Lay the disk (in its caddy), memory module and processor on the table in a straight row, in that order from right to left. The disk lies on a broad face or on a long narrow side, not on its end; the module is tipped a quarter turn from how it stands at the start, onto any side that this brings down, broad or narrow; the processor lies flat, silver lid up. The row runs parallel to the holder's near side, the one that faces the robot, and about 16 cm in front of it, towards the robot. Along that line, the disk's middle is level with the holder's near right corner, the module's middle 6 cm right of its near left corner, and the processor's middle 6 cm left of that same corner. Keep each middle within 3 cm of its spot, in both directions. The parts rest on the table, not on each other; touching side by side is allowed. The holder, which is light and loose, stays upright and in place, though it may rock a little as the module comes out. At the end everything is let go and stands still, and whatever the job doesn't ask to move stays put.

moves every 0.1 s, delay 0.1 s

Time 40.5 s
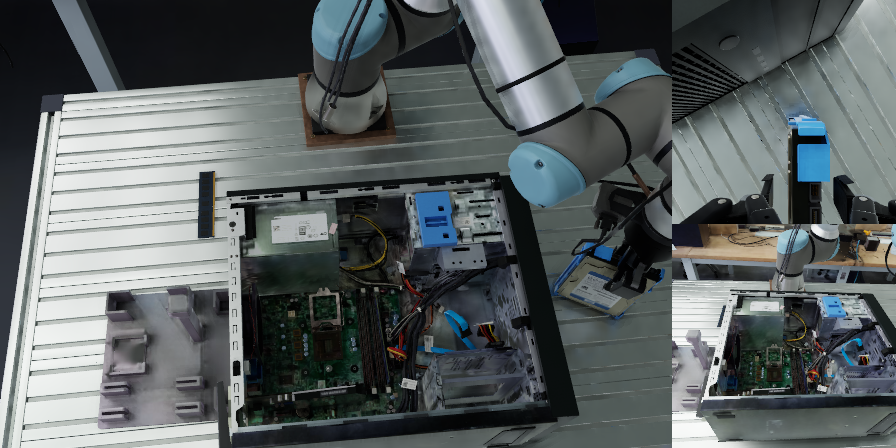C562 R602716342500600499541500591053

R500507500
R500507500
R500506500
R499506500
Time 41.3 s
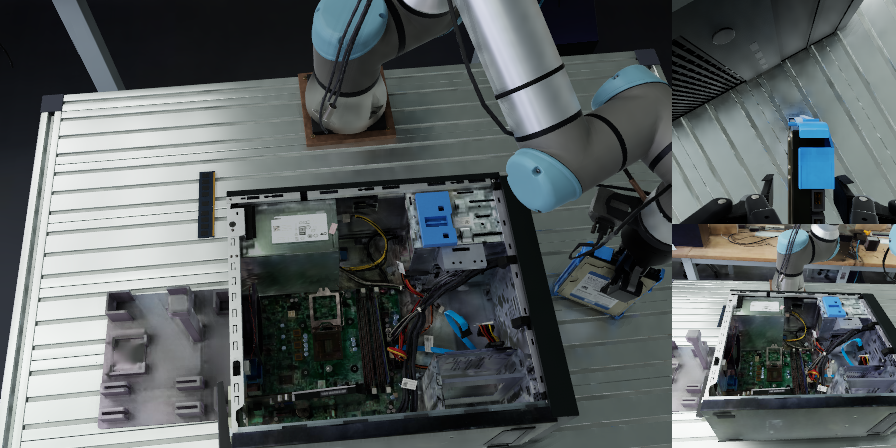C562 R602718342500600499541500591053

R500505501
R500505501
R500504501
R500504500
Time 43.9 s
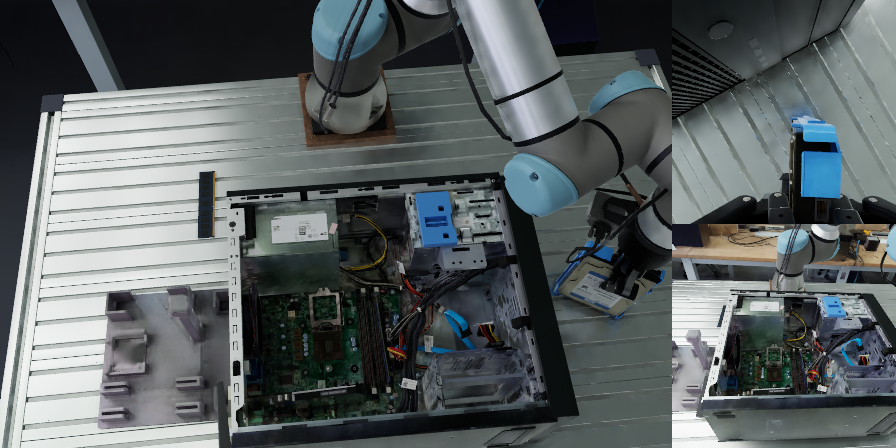C562 R602720342500600500541500591025

R501429499
R500415499
R499406500
R499425500
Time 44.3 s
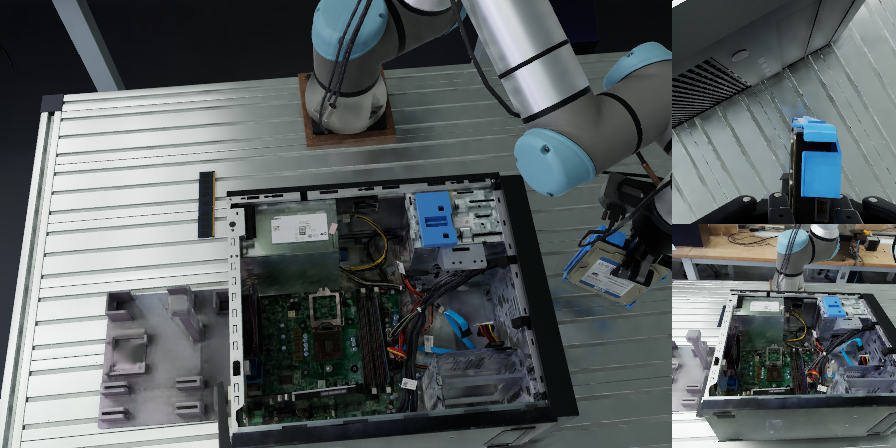C562 R602706342500600500541500591025

R492424501
R486423502
R476421504503505500490
R468420505507511501490
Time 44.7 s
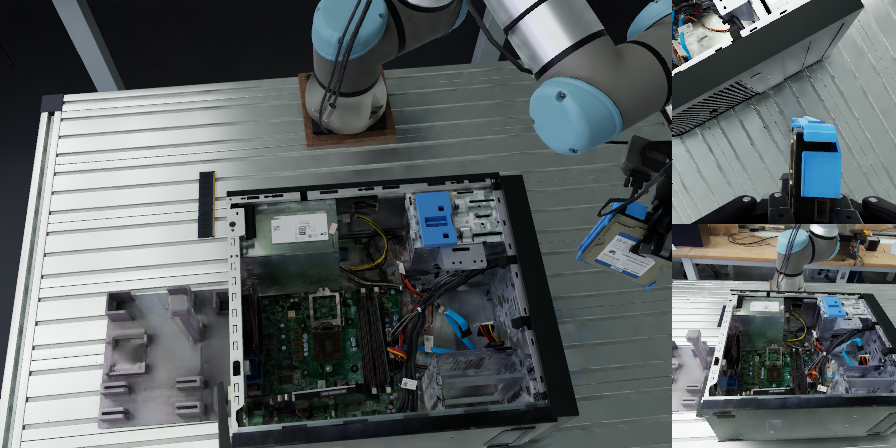C562 R600688342500600500541500591025

R457423507511517502490
R448427509514522502490
R439432510516525503490
R451449509513520502490
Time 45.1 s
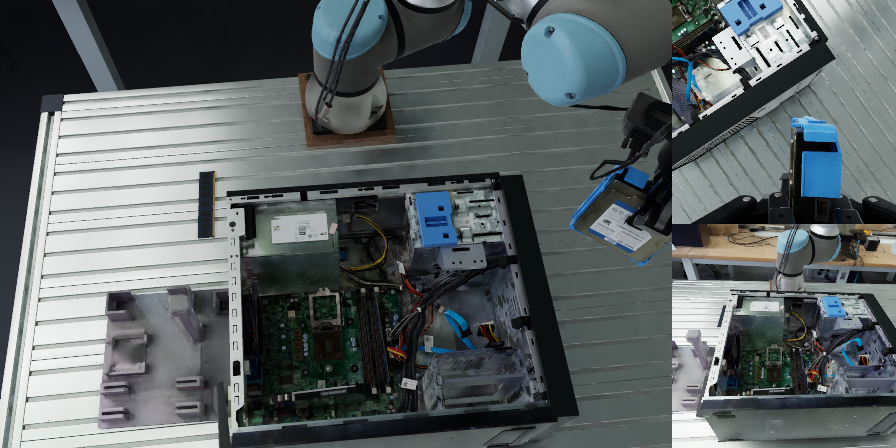C562 R591670343498600509552493585025

R446451510513521502490
R442452510514521502490
R435448511515524503490
R429445512517526503490
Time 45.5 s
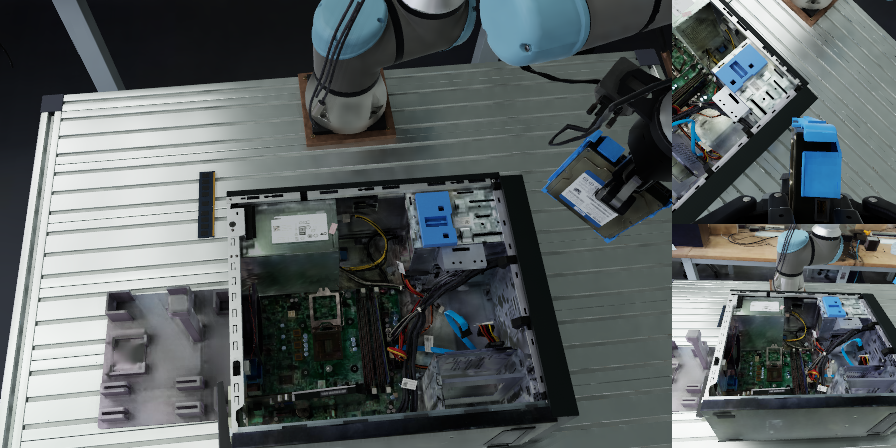C562 R577658345498598521567485573025

R445457510513520502490
R443456510513521502490
R441454511514521502490
R435450511515524503490
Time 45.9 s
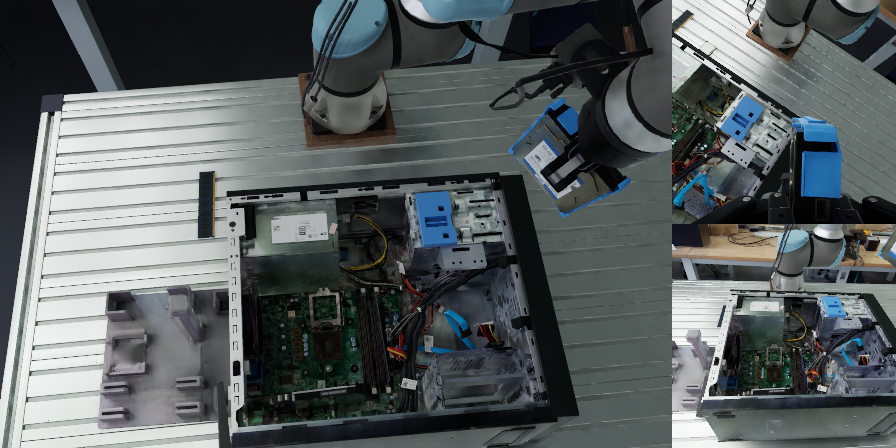C562 R562647346501594533579479557025

R429446512517526503490
R445458509513520502490
R443457510514521502490
R441455510514521502490
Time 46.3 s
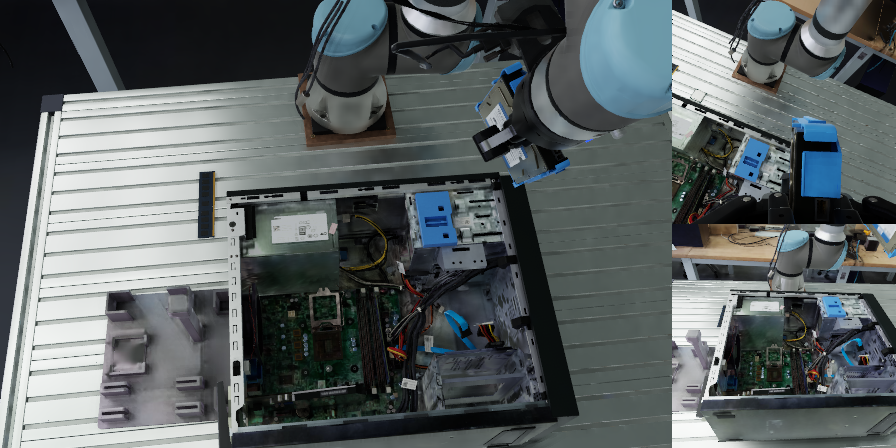C562 R546635348506590544589476538025

R435451511516524503490
R429447512517525503490
R445458509513520503490
R443457510514520503490
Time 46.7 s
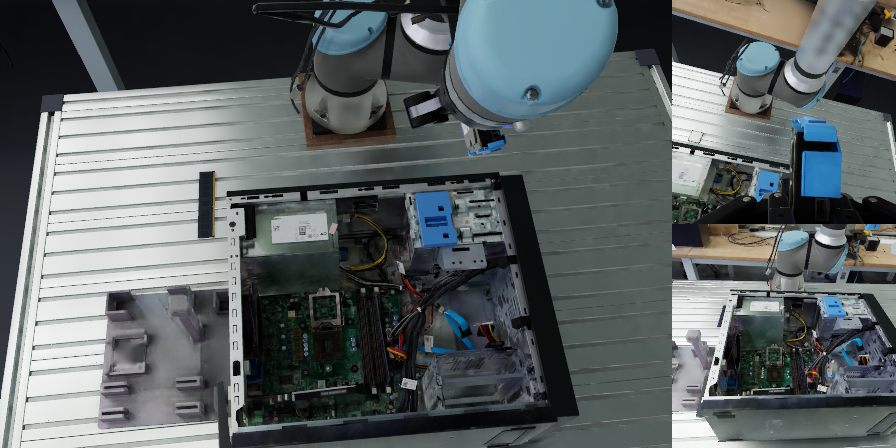C562 R531624350513584553595475517025

R448460509513519503490
R448461509513519502490
R460470507510514502490
R473480505506510501490
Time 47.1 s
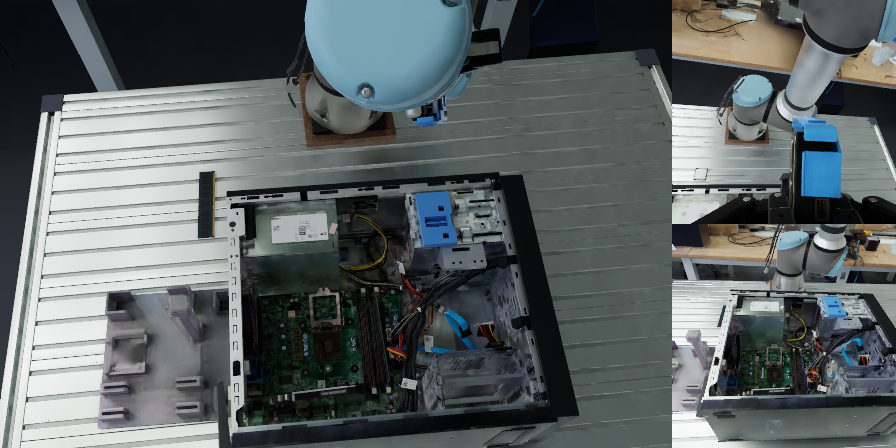C562 R518614351520578560597476499025

R485488503503505501490
R492494502501503500490
R496497501
R498498501
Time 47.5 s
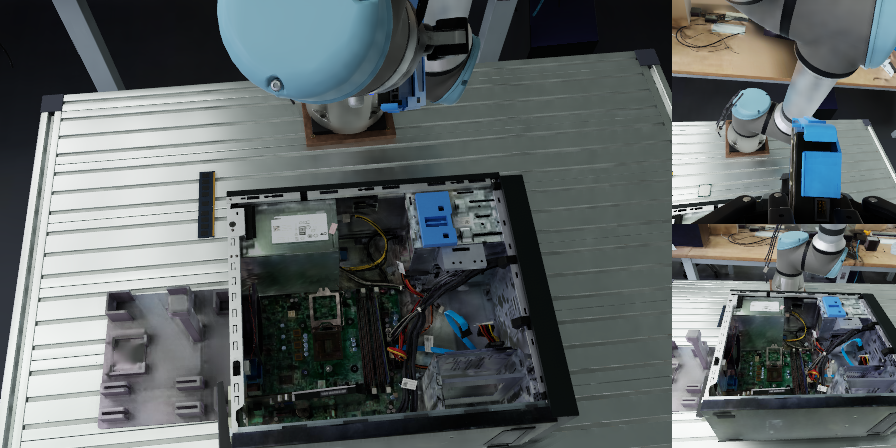C562 R513611352523576561597477492025

hold
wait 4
R496505495501501500490
R480516485505506500490
R454535470510514499490
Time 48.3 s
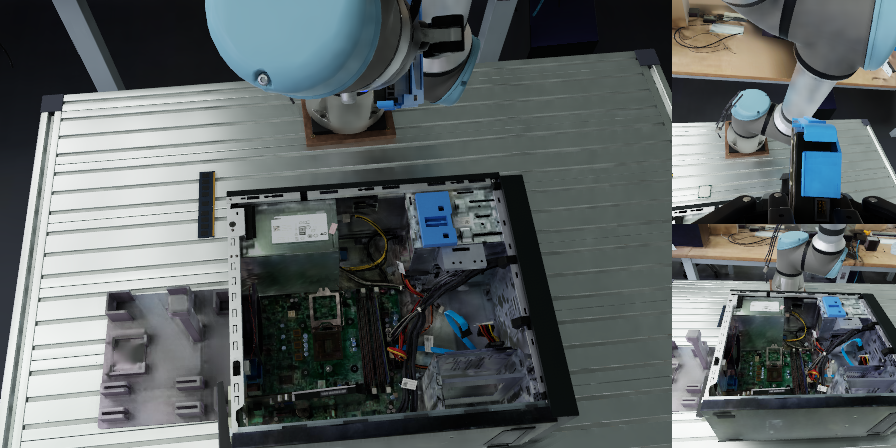C562 R513611352524576561597477491025

R421558457516523497490
R386583452521532495490
R402572462518528495490
R378591470521533493490
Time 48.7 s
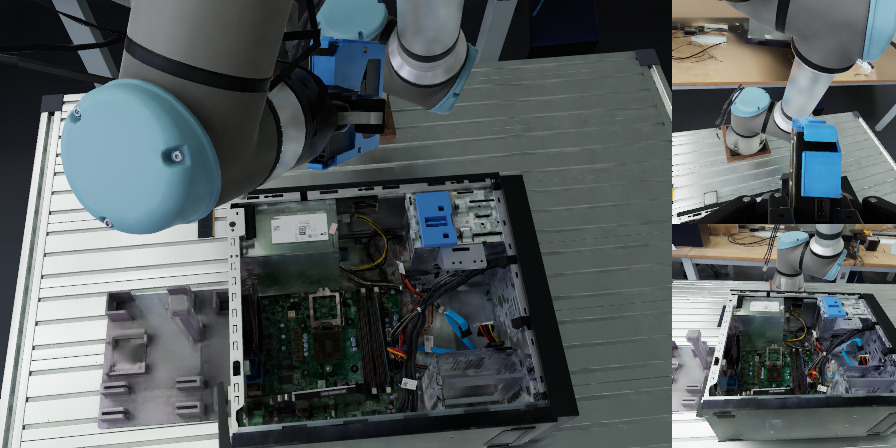C562 R497622342535568564594477473025

R408570483516525494490
R382592494520531491490
R409572499516524493490
R382598515520532489490
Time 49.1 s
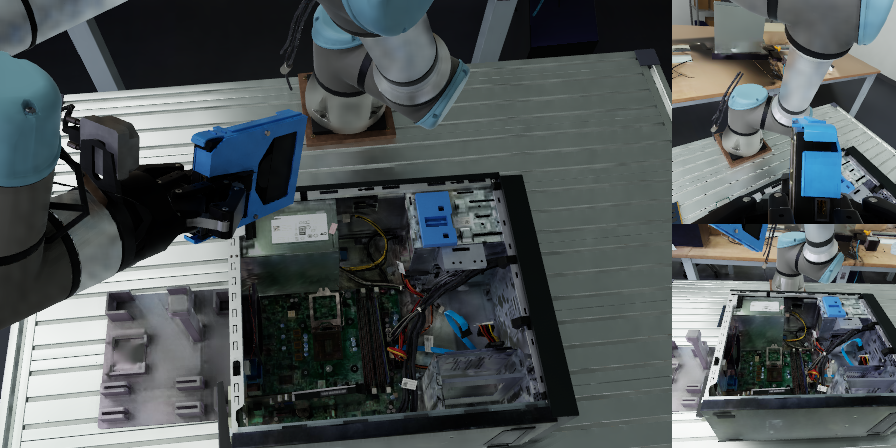C562 R471642335554556563583479448025

R409577516515525491490
R387603536519532487490
R414580532515525490490
R398604554518531486490
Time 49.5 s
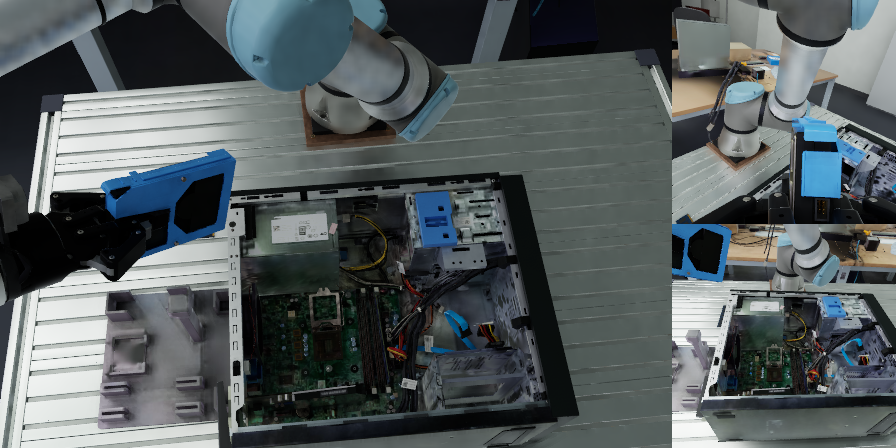C562 R446663338572542555566483427025

R424580546514524489490
R415601567517529485490
R439577554512522488490
R435594573514527484490
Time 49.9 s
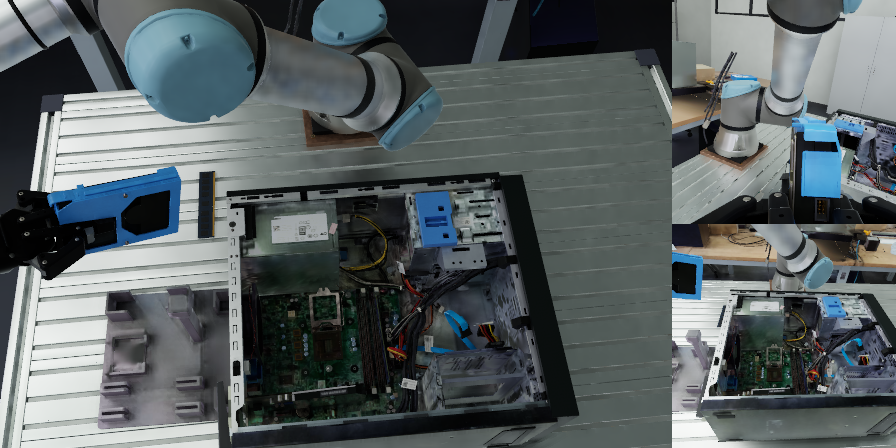C562 R424684349586528542547488412025

R454571557510520488490
R454583571511523485490
R459585577511524484490
R466583577511523484490
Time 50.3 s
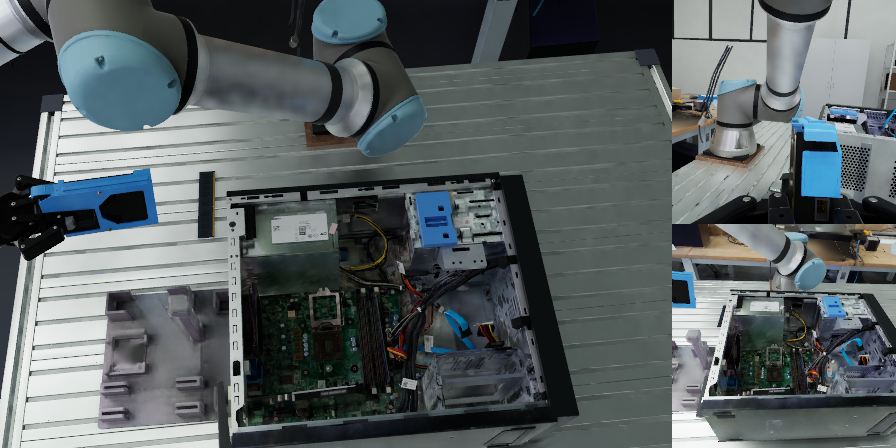C562 R410704364595514526528493404025

R475568565509519487490
R486547545506513491490
R493528527503508494490
R497515514502504497490
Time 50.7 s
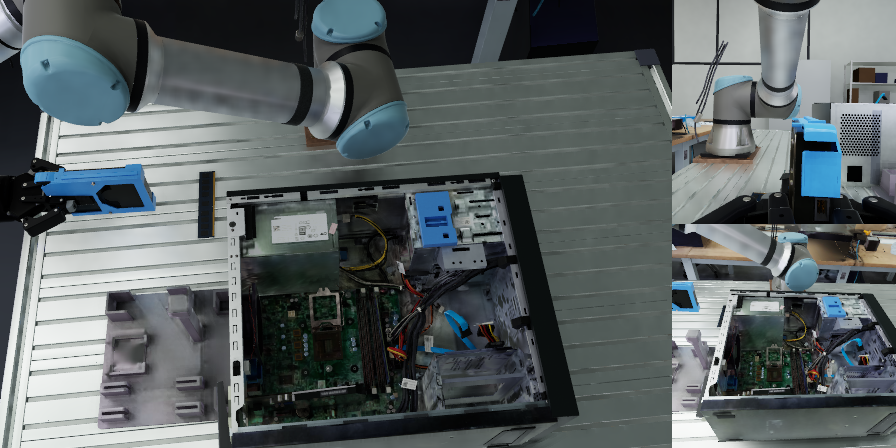C562 R402721379599502511511499401025

R499507507501502498490
R500504503
R500502502
hold
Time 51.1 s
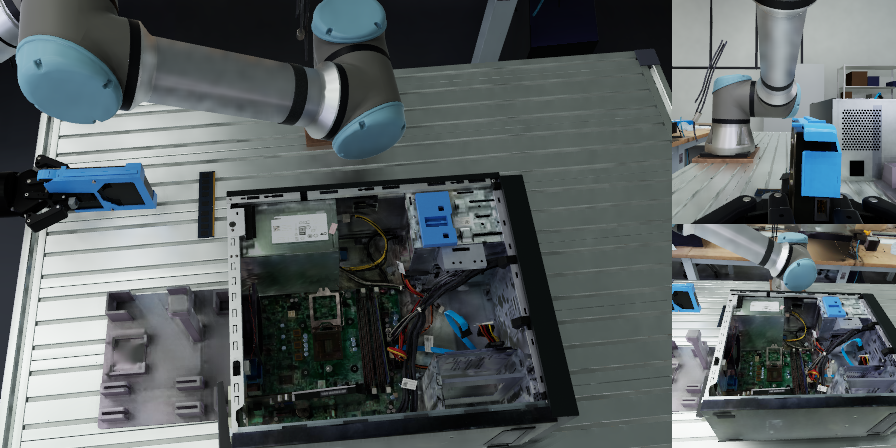C562 R402723382600501508508500400025

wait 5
R500502499
R500504499
R500506499
R500508499
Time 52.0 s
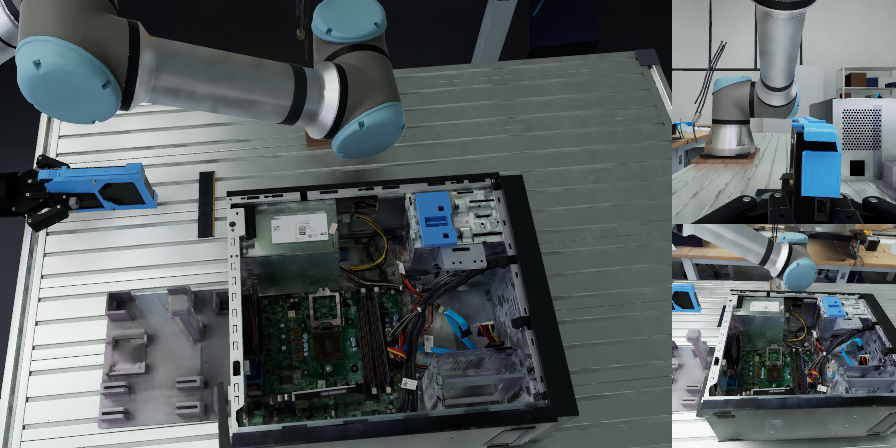C562 R402724382600500508508500400025

R500508500
R500508500
R500507500
R500507500
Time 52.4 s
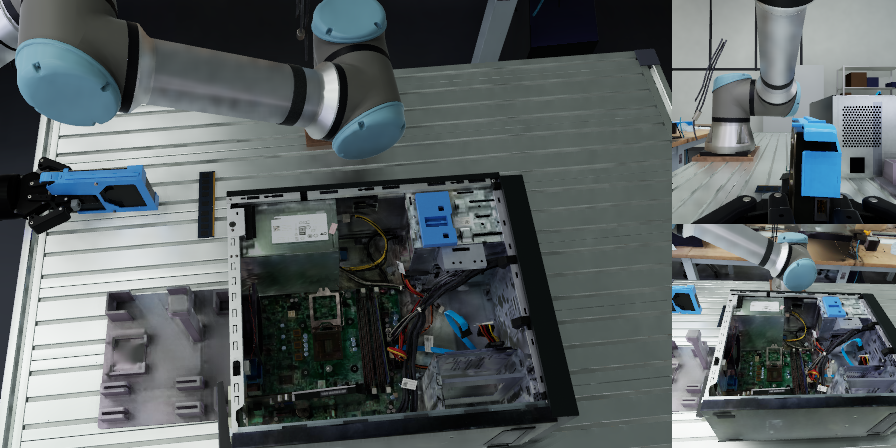C562 R402725382600500508508500400025

R500506500
R500506500
R500505500
R500505499
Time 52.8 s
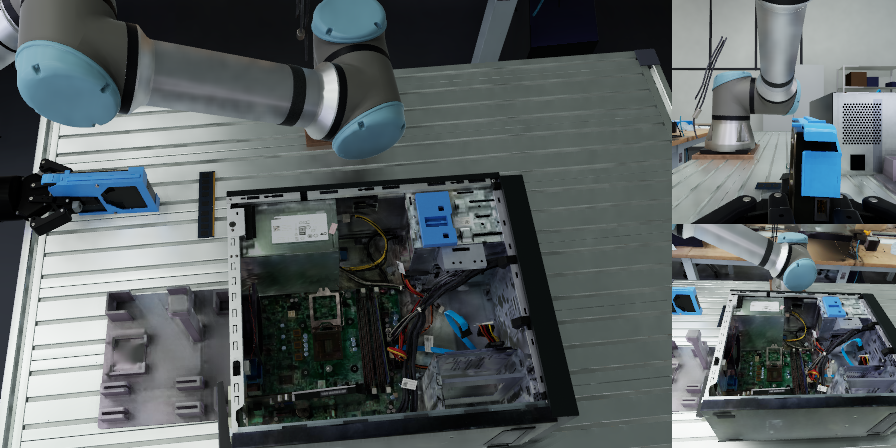C562 R402727382600500508508500400025

R500505499
R500505499
R500505499
R500505500
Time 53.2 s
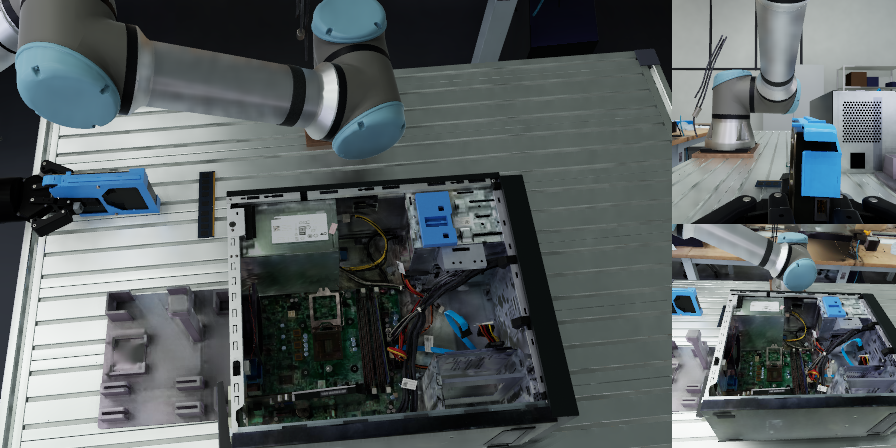C562 R402728382600500508508500400025

R499505500
R499505500
R499505500
R499504500
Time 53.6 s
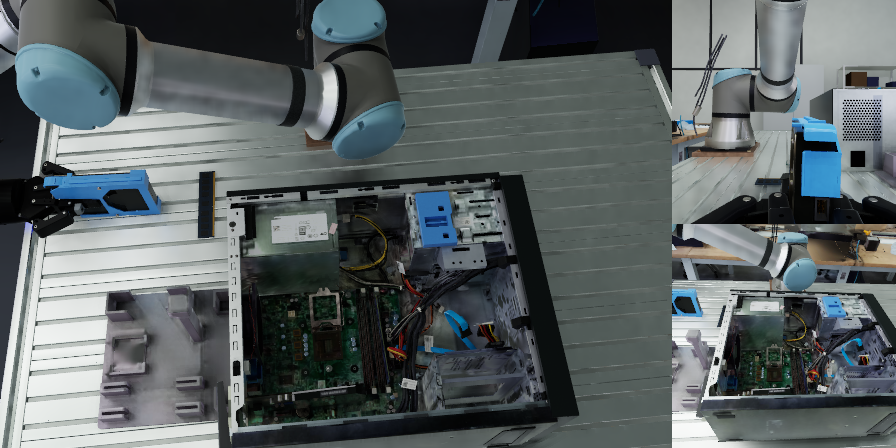C562 R402729382600500508508500400025

R499503499500500501530
R499502499500500501530
R499501499500500501530
R500501499500500500530
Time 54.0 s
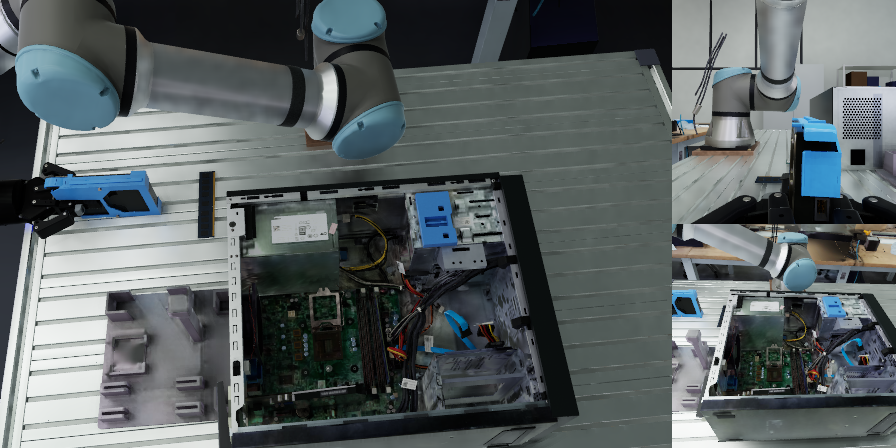C562 R402729382600500508508500400028

R500501500500500500524
R500501500500500500510
hold
hold
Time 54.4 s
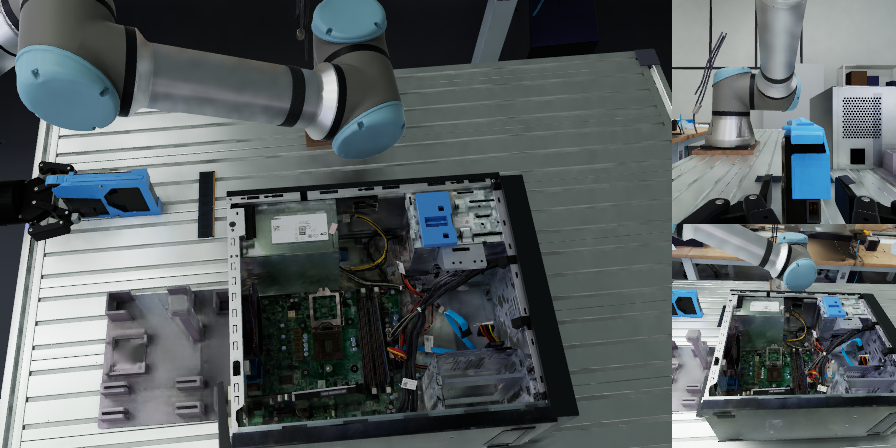C562 R402730382600500508508500400055

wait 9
R497488500500500504500
R494476500499500508500
R490458499499500514505
R486443499499500519505
R483432499499500522508
R482426499499500524508
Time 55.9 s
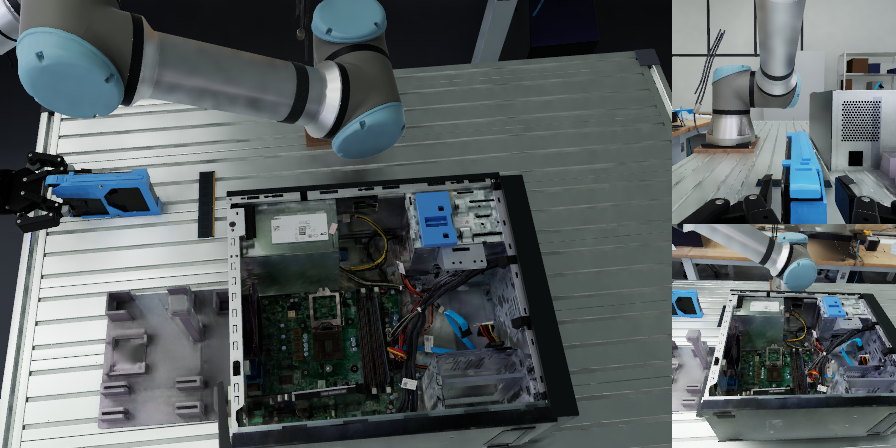C562 R400722382599509508508500400057

R483430500499500523506
R484436500499500521505
R488453500499500515500
R492469500500500510500
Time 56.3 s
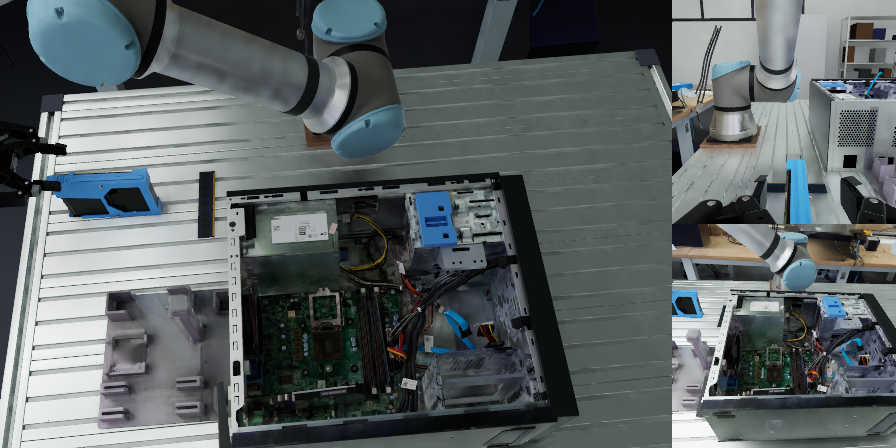C562 R396705381596527508508500400064

R495482500500500506500
R498490501500500503500
R499495501
R499497501
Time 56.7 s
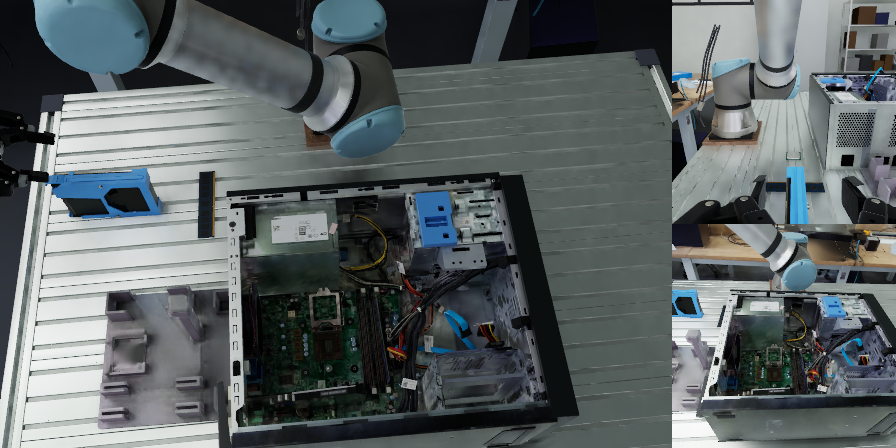C562 R394700381594533508508500400065

R499498500
hold
hold
hold
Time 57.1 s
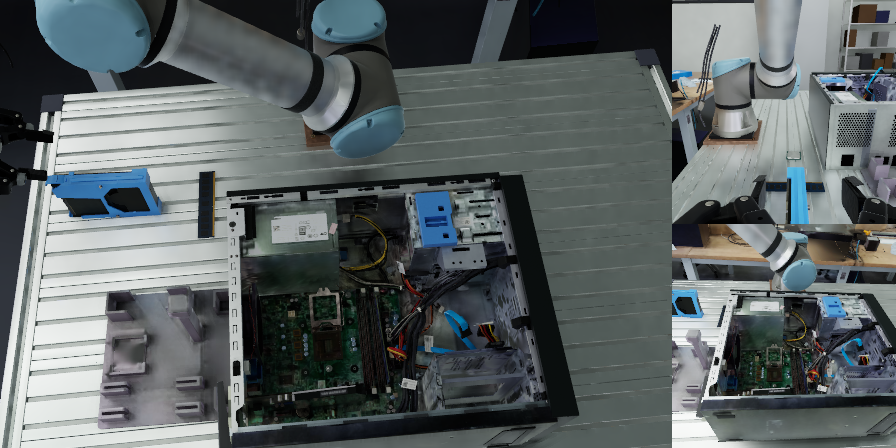C562 R394699381594534508508500400065

hold
hold
hold
hold
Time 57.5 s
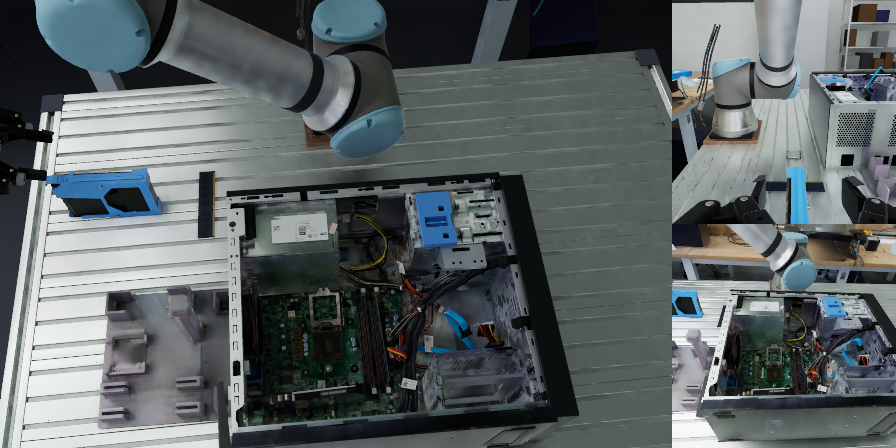C562 R394699381594534508508500400065

hold
hold
hold
hold
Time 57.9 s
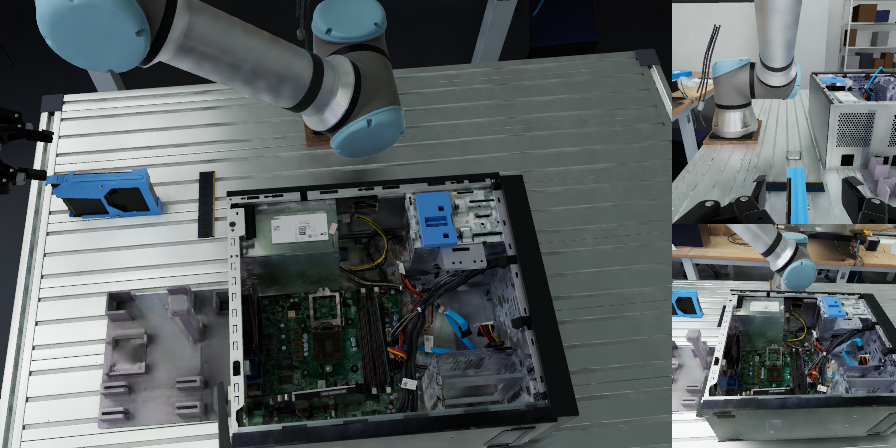C562 R394699381594534508508500400065

hold
hold
hold
hold
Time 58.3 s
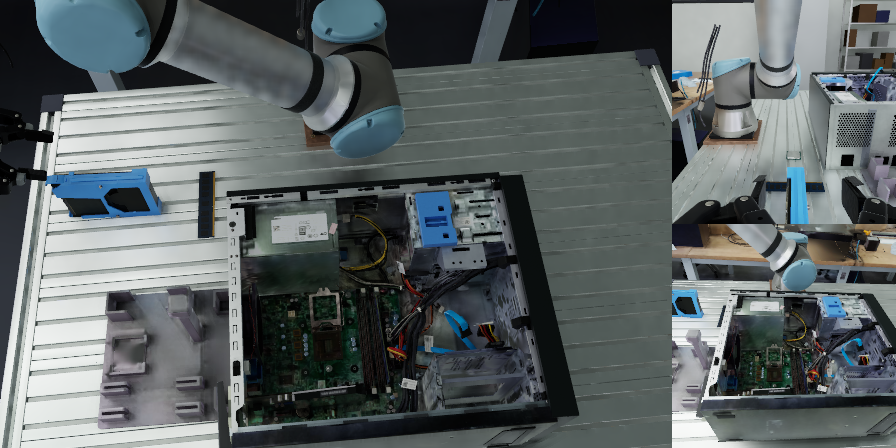C562 R394699381594534508508500400065

done
